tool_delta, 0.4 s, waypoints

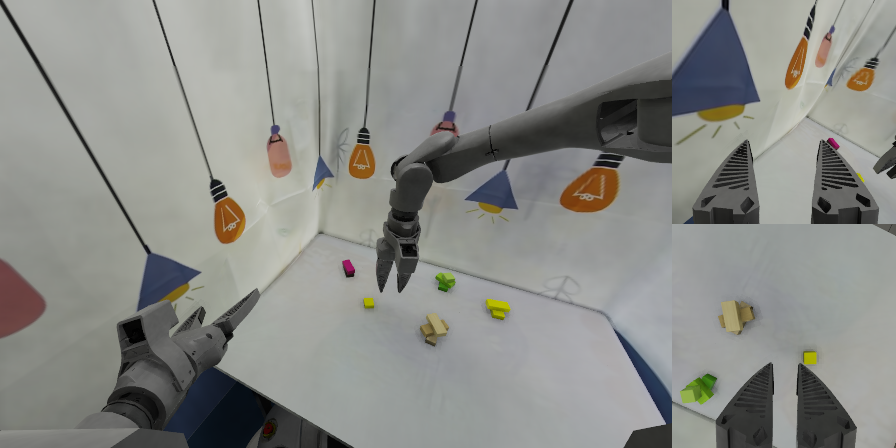R 152 513 457, 0 100 1, -100 0 2, 42. L -235 417 328, 0 38 93, 95 -30 12, 119. Base. Camera 588, 0 55 84, 100 1 0

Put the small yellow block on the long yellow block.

R502559519500501495502 L500500500 B500500500
